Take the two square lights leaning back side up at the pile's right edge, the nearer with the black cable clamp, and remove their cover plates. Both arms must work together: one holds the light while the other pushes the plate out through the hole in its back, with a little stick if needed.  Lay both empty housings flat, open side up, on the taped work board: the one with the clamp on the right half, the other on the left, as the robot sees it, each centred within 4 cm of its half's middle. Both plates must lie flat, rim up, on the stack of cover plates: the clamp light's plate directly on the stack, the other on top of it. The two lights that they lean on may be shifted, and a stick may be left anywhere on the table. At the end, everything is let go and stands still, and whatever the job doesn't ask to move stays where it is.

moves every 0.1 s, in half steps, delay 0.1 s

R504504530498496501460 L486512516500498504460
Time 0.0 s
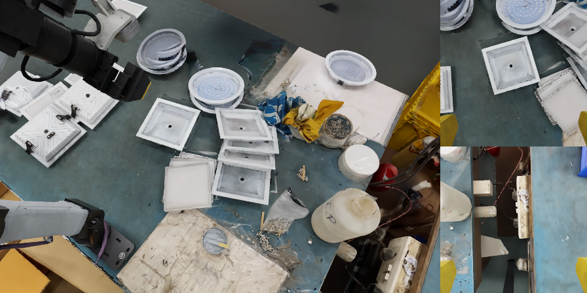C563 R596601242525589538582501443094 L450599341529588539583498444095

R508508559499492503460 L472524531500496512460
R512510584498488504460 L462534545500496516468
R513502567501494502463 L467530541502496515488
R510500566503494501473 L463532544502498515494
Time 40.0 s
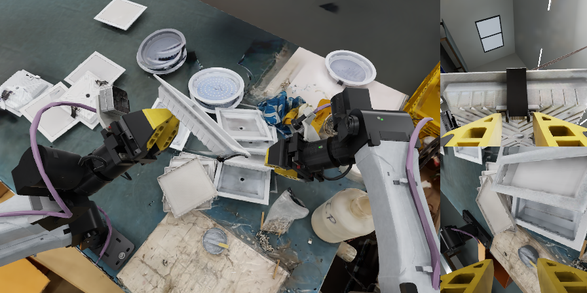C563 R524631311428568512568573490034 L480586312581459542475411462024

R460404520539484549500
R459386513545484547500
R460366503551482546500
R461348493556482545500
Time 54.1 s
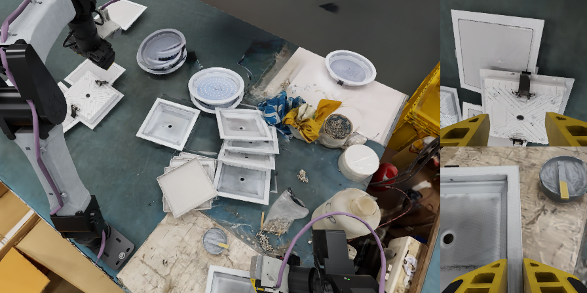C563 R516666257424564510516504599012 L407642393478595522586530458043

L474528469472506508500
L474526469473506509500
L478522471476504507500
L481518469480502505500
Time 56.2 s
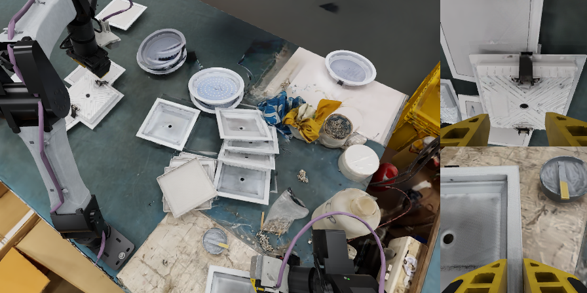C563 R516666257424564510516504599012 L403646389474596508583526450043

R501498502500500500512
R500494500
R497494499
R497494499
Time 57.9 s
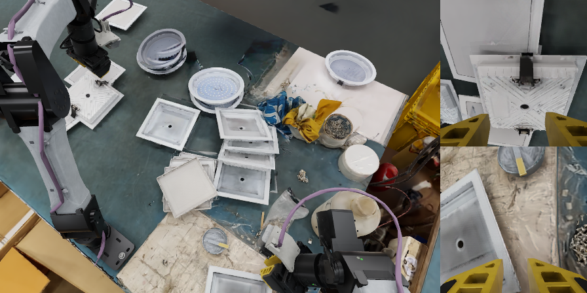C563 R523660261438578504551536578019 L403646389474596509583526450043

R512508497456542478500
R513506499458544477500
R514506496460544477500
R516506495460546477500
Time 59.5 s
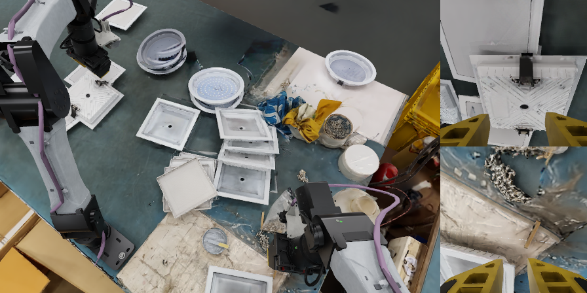C563 R531660263475596490596524487019 L403646389474596509583526450043

R523494495479550466500
R517496494486538473500
R514498492489524481500
R510500489493514488500
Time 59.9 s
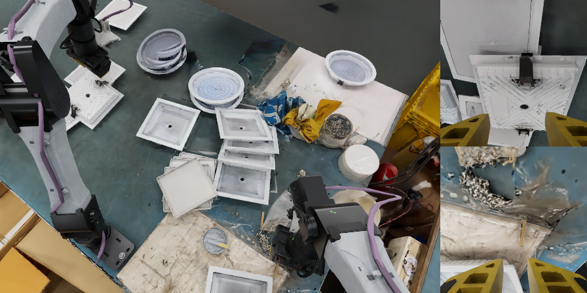C563 R533659264484598487593511466019 L403646389474596509583526450043

R506500491495506491500
R506500494496504493500
R504500495496502493500
R504500495497502495500
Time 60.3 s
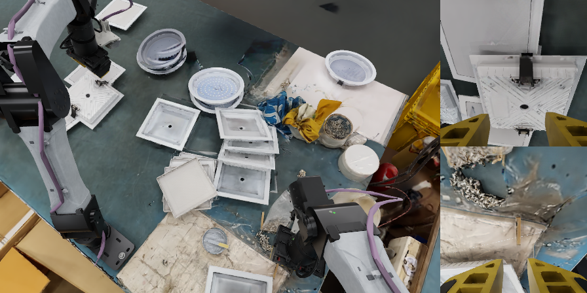C563 R534659263486598486592508462019 L403646389474596509583526450043

hold
hold
hold
hold
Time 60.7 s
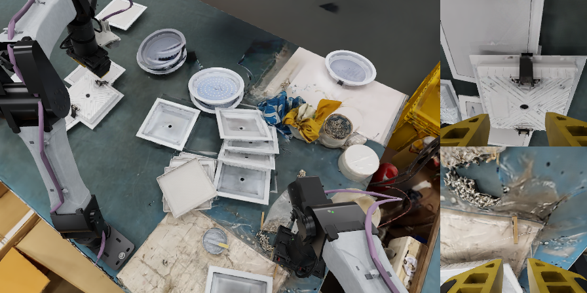C563 R534659263487598485592506461019 L403646389474596509583526450043

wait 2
R498524504492498502500 L496518500497500499500
R494544506486496504500 L493534500493500497500
R494556506483494503500 L490546499492498495500
R494544506489496505500 L489548497491498496500
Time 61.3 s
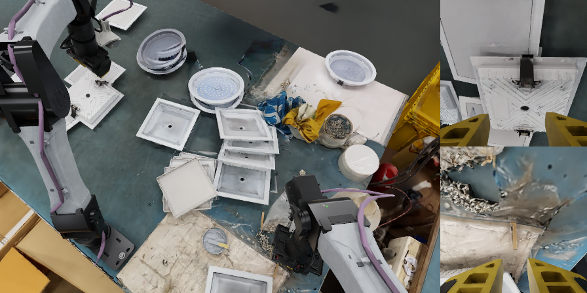C563 R534663263488597479592503461019 L403647390475596509583526450043

R496530509493496504500 L489550493489498497500
R494522513496496505500 L492550491487500498500
R495524510496498505500 L494550490486500499500
R496524505496498505500 L493548488486500499500
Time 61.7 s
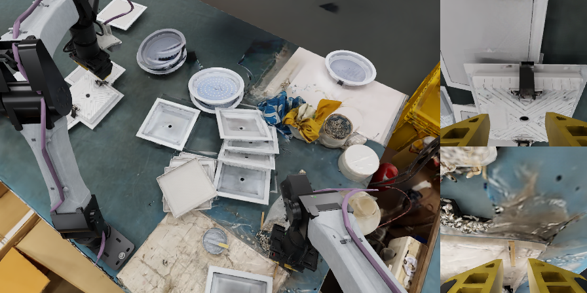C563 R534669263489595472592499462019 L402652391476597506583524450043

R495516503 L493538488487500498500
R496514505499498505500 L494532490490500499500
R496514505498498504500 L494530490490500499500
R496518505496498505500 L494534490490500499500
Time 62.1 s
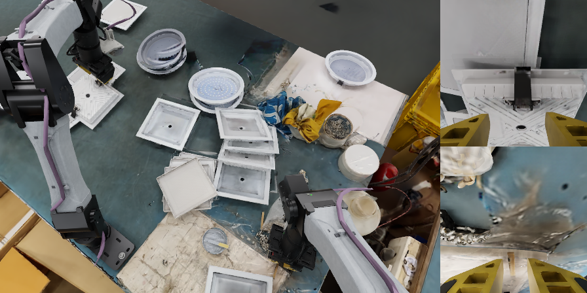C563 R534672263489595470593498462019 L402655391476597504583522450043

R495520503496498505500 L494536490488500500500
R495514503 L494530490490500499500
R495508503 L494524490492500498500
R496502505 L495518491495500499500
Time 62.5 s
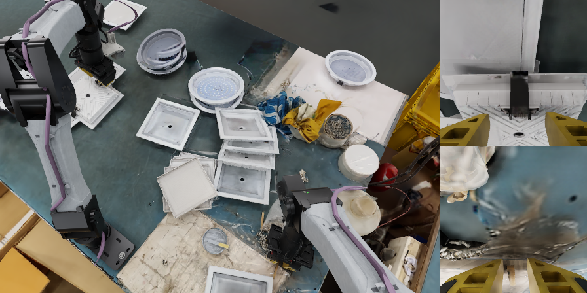C563 R534674263490594467593497462019 L402658390476597501584521449043

R496502505 L493516493
R496502505 L492514491
R496502505 L494516490493500500500
R498502504 L494514490493500500500
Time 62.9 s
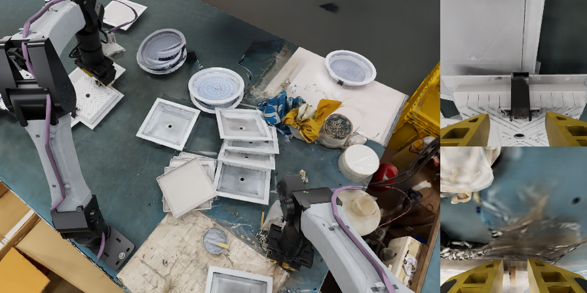C563 R534674263489594468593498463019 L402658391476597502584521449043

L496514490493500500500
L498510492
L500504493
L500500496
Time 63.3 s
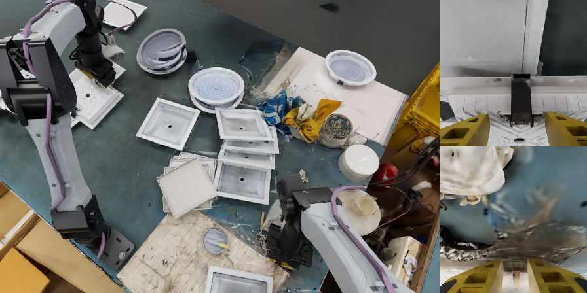C563 R533674264488594468593500464019 L401659390476597500584520450043

L500500496
hold
hold
hold
R499500498500500500481 L502500499500500500460
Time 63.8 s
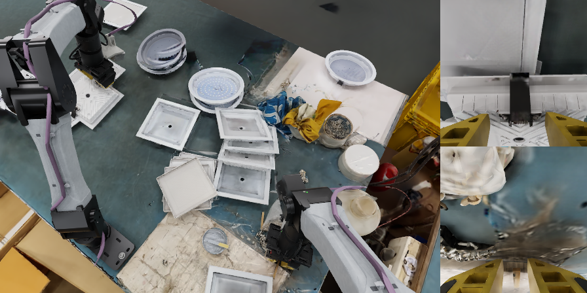C563 R533674264488594468593500464019 L401659390476597499584520449043

R499500498500500500481 L502500499500500500460
R499500498499500498494 L500500500500500500477
L500500500500500500477
L500500500500500500477
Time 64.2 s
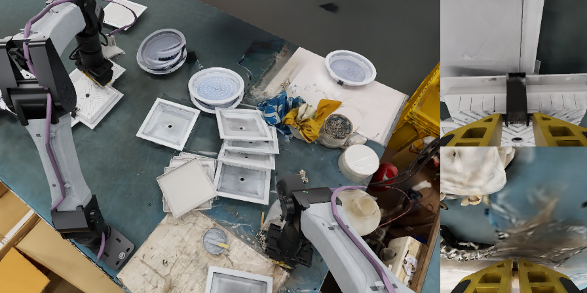C563 R533674264488594468593500464004 L401659390477597499584520449024

hold
R510482517 L500476496
R516464535 L501450490
R511436538501498502497 L520436483503496498490
R507418524501496502497 L539424483509492495490
R505430497497494502497 L542428488511492495490
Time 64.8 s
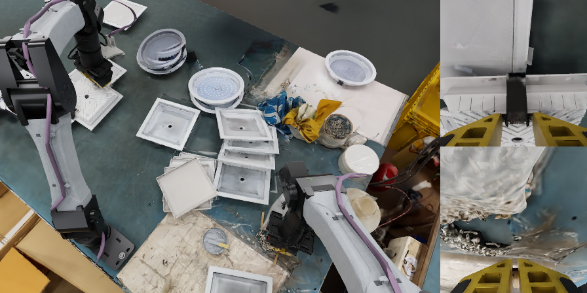C563 R534667272487595472593502463004 L402658387478597495585516450024

R490452487500488504497 L562426486515488493490
R477468486507482507497 L580432481515484491490
R465470496515478512497 L592438474516480488490
R468472498516482511497 L571448478513482490490
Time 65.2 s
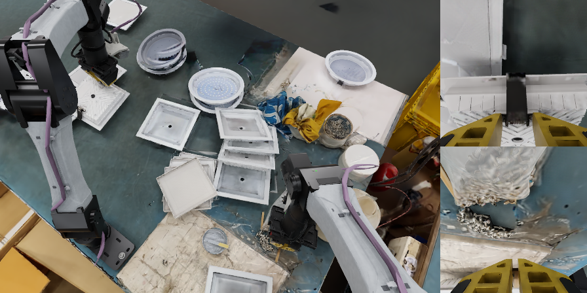C563 R533664272486595471595504468004 L412653384483598496588514454024

R463476504520480514497 L569452474513480490490
R462482507523480514497 L571454471512478488490
R456484508527476517497 L582454462511476487490
R463484509523482514497 L567454475513480490490
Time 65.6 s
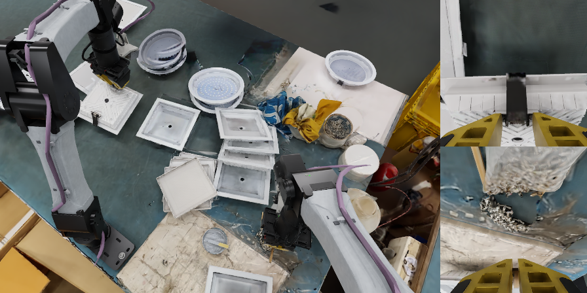C563 R528663272484596476597510476004 L421652380487599495591510461024

R461480512523480514497 L571454471512480488490
R459480513526480515497 L570456464509478488490
R453482512528476516497 L578458455506474487490
R460480508523480514497 L562458467508480490490
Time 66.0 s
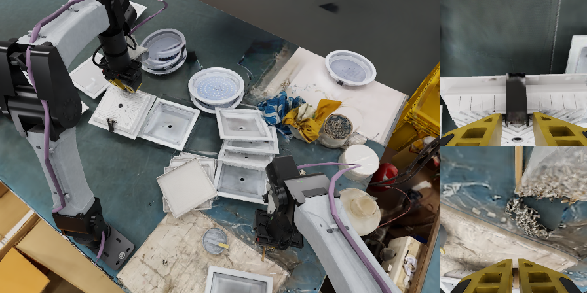C563 R524663273481596481598517486004 L431650375492600495595506468024

R461478512526480515497 L565458460507478489490
R459478513527478517497 L564458451504476488490
R453476512529476517497 L572458442503474486490
R460476511526480515497 L560460456504480488490
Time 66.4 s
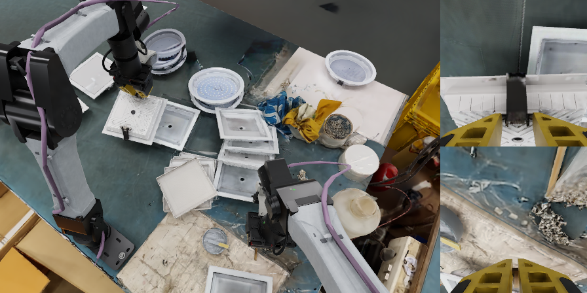C563 R518663274477596487597523498004 L442648367498600493598501478024

R459474513527480517497 L559460450503478489490
R460472515527478517497 L557464444500476488490
R456470515528474518497 L563464431499472487490
R462472514524478516497 L552464447501478490490
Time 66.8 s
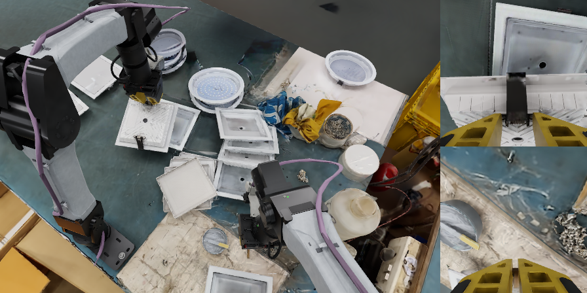C563 R513662276472596493595528509004 L450647359502600490599496487024

R462470514527478517497 L553462444500478488490
R462468514527478517497 L552466440498474489490
R457464517530474519497 L555468424495472489490
R463464516527478517497 L546468441498478489490
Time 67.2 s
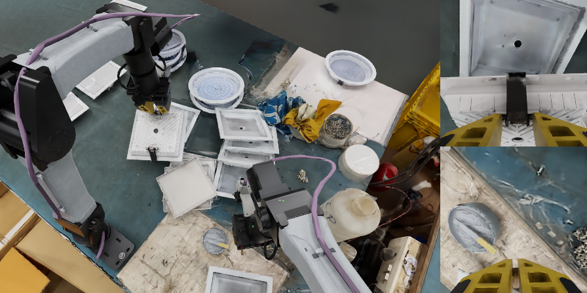C563 R510661277468595497593532518004 L457645351506599488600494495024

R464462517527478517497 L545466440495476489490
R462460519527476517497 L544470433494474490490
R459456521530474519497 L546472418489472490490
R463458520527478517497 L539472434492478491490
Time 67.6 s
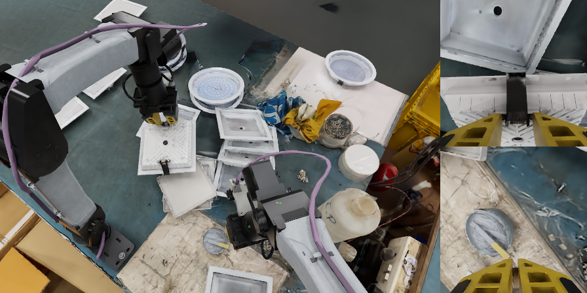C563 R506660279464593500589535529004 L463644341510598484599491505024

R464452525529478517497 L536474433492476491490
R461446528532476518497 L532480426489474493490
R457440533536472520497 L534486414487472494490
R452428544542466523497 L535496420489476493490
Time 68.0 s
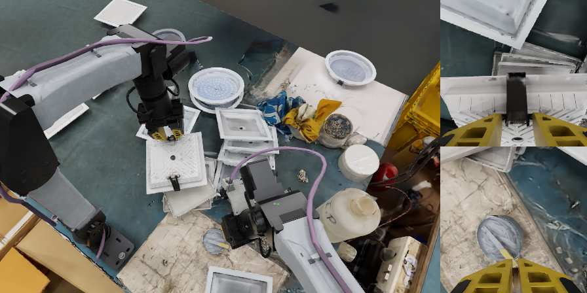C563 R503658280459591503584537539004 L467644330513597478598491516024

R448418553548462525497 L530508435490476492490
R449412559552460524497 L522528463495482491490
R451410562552458524497 L518542484500488493490
R456414562551458523497 L519524500504492491490
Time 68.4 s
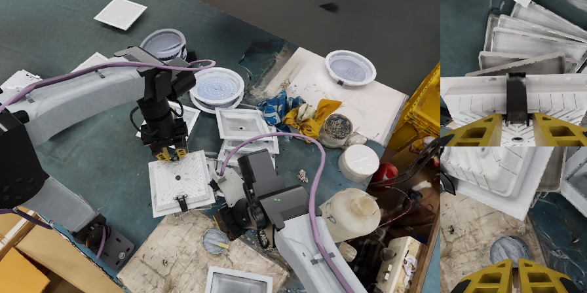C563 R498651287451586510574535557004 L469649320514595472597493524024

R460416562550458521497 L520504506506496491490
R467426560549460519497 L520490506506496491490
R470434558548460517497 L517488501505498492490
R476434557549462515497 L515488498503498493490
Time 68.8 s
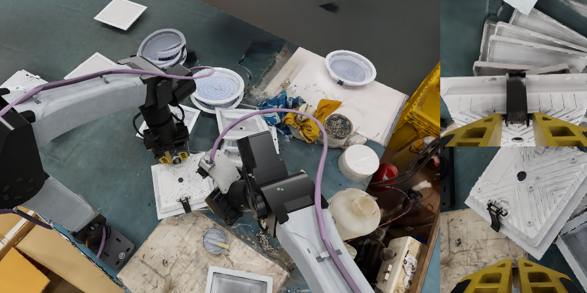C563 R492640296441578518557525578004 L470652321516595474596491526024

R477430559552462515496 L511486495501498495490
R467438553552464515497 L510488496
R459450548548466513497 L506488499
R464464536538474512496 L504488500
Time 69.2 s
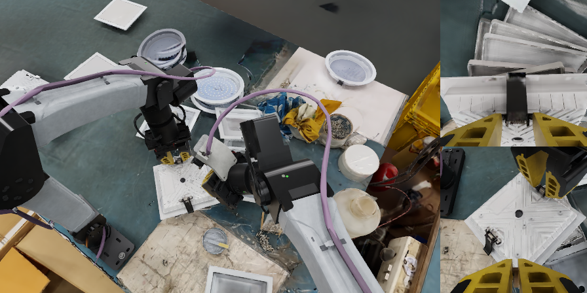C563 R490633303435572523544512589004 L471652320517595474596490527024

R462480526527482509497 L503490501
R464488515520488509497 L503494501
R462492511517490508497
R463496509514492508497
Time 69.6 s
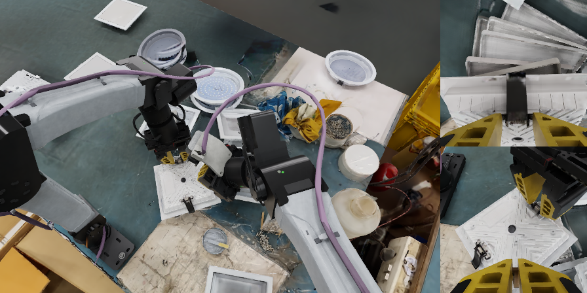C563 R487632306432569525538504592004 L472651320518595475596489527024

R465502505511494507497
R470508504508496505497
R472510503506496506497
R473508505506498506497
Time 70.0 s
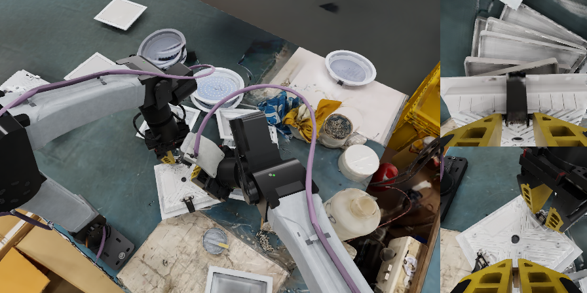C563 R484633306431567525536502593004 L472651320519595475595488527024

R480504505506498506497
R484502505505498504497
R487498506505500504496
R487498506505500504496
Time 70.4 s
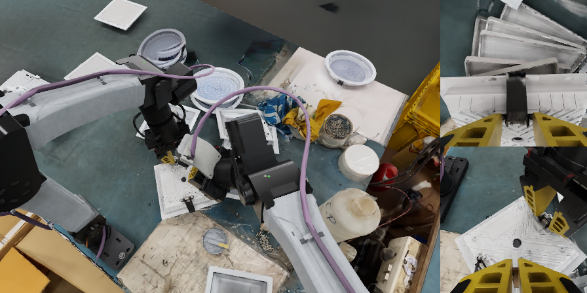C563 R483634306430567525535502594004 L472651320519595475595489527024

R487496506505500504496
R487496506505498504497
R490498504
R494500501
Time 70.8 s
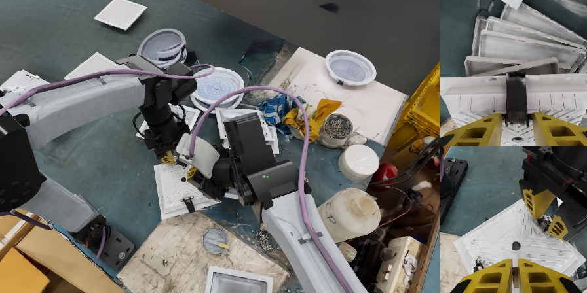C563 R481634307430566526535501594004 L472651320518595475596489527024

hold
hold
hold
hold
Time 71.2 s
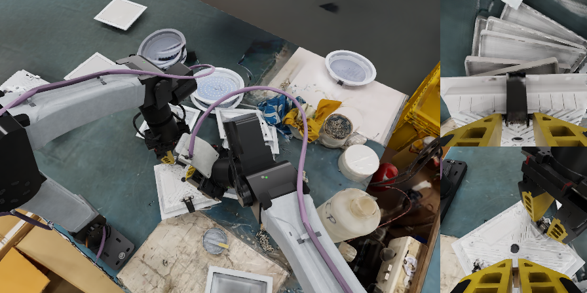C563 R481634307429566527535500594004 L472651320519595475596489527024

hold
R485504502
R475508508
R466510514
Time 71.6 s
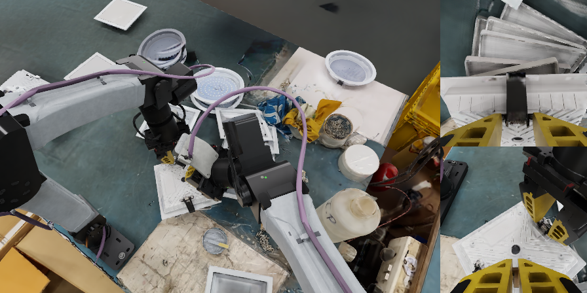C563 R480635307429566526535501594004 L472651320519595475596489527024

R465504519
R470494523505504501496
R475490527508504502497
R481492526509504499496
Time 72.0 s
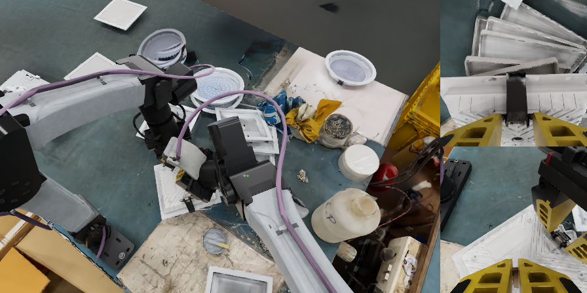C563 R474639307428566522533504594004 L472651320519595475596489527024

R484496528509506499497
R491498524508506498496
R495498522508506498496
R499500522508506498497
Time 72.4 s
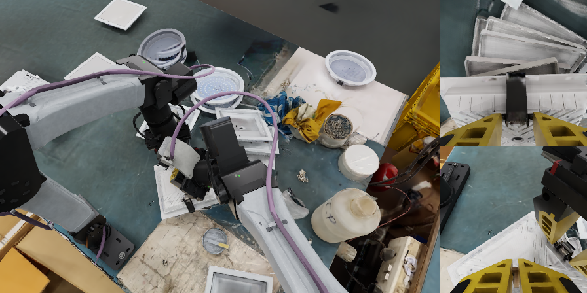C563 R471641308428566522533504594004 L472651320519595475596489527024

R501502521508504498497
R503508517508504498496
R506516513505504497496
R511524510505504497497
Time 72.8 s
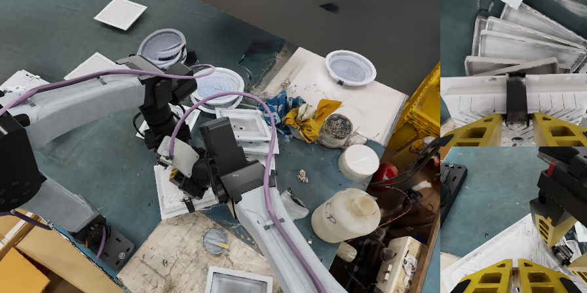C563 R471642309427565524533503594004 L472651320518595475596489527024

R514530508504504495496
R516536504501504495496
R522538501499504494497 L503498493
R525540499498506492497 L505496492
